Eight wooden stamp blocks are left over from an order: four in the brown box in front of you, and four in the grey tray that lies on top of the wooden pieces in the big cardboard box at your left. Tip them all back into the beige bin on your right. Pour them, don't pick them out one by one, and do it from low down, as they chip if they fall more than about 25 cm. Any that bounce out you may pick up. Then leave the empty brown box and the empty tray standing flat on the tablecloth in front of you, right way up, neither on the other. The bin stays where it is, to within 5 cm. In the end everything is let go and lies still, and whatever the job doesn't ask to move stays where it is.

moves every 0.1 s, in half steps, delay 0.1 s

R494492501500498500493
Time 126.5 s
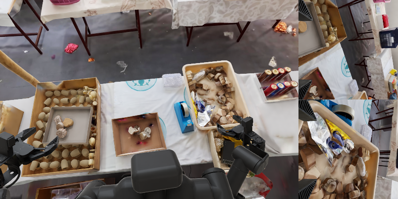C566 R609758333464558573590501543108e587749221 L396691296527558577594501466108e392690183

R486484503500494500493
R464470508498486499487
R446458510498480499490e552480508
R416452515498472499486e560476515
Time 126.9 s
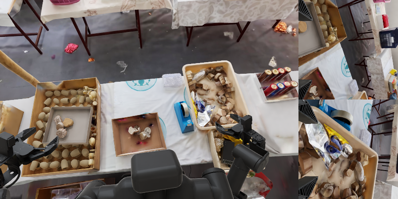C566 R603753334458558570586502550097e591747223 L396691296527558577594501466108e392690183

R399458513495468497490
R378466516495464497487
R369470517497462498491
R366480515498462499487
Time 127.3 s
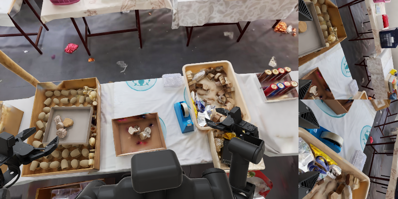C566 R581747337444561556573504569083e601743230 L396691296527558577594501466108e392690183

R366486515498464499490
R364494514497466498486
R363496513497466498490
R364504511496464499487
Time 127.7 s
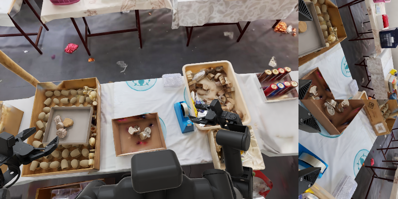C566 R554745340433563540554505584068e603742244 L396691296527558577594501466108e392690183

R365510512496464499491
R368514512497466498487
R366518511498466499490
R368524509497466501487
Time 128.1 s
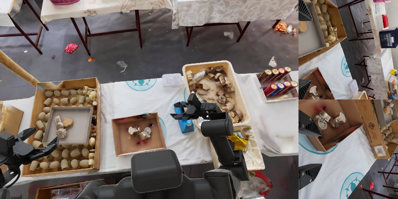C566 R527749342426564521533507594055e599740259 L396691296527558577594501466108e392690183

R370530506496464499491
R372538505497464498487
R374544504496466499490
R383554500496466499493
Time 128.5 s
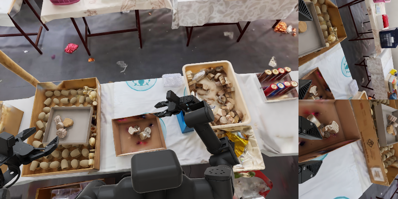C566 R502757343424565501509510599041e589739272 L396691296527558577594501466108e392690183

R392560497496466499500
R418560494497472498500
R436556492497478498500
R463540495497486498500
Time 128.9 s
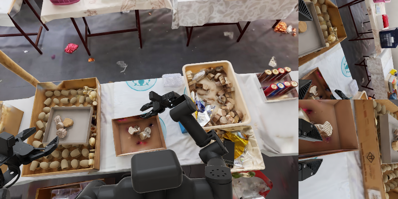C566 R484769342426565484489512599039e579738280 L396691296527558577594501466108e392690183

R479526496498492499500e494488517
R491510499e506490513
R502506501
hold
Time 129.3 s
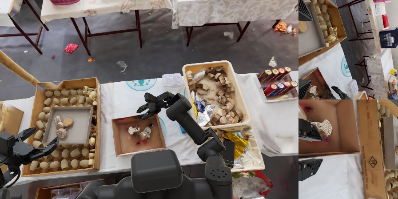C566 R482772341427565481486512598039e576737282 L396691296527558577594501466108e392690183

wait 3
R492510497
R483520496
R469544489
R462562485497498501500
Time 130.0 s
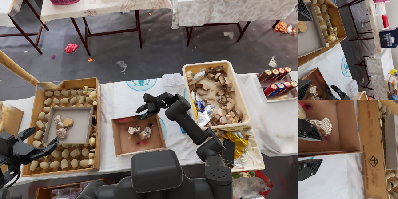C566 R479776342426565482486511598039e575737282 L396691296527558577594501466108e392690183

R470562483496498499486e484504499
R482552491498500499486e493500503
R494528498500500500465
R499512497498500499472
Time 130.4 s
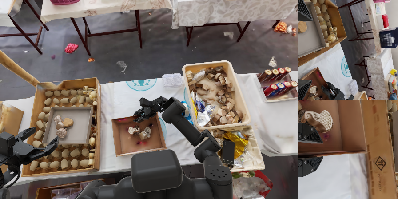C566 R475786340427565481485513598018e573738281 L396691296527558577594501466108e392690183

R498502499500500500482
hold
hold
hold
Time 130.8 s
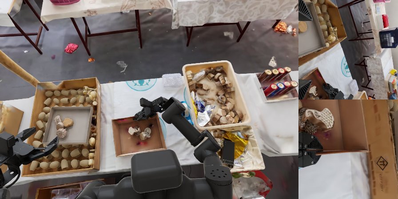C566 R475786340427565481486513598003e573738281 L396691296527558577594501466108e392690183

R498490499
R498480499
R500452500
R502426501
R502396511e518470531
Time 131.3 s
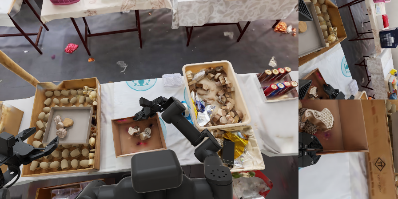C566 R475779339427566480486513598003e574736283 L396691296527558577594501466108e392690183

R506386513e518464538
R511394517
R509406515
R509434515
